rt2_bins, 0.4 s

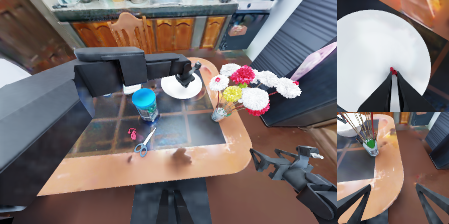R 271 -363 102, 79 0 -62, 0 -100 1, 99. L 649 -76 87, 17 -26 -95, -84 -55 0, 11. Base. Camera 216 27 509, 50 0 -87, 1 -100 0

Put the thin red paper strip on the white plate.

0 128 128 128 128 128 128 2 127 129 123 129 129 129 255 128 128 128
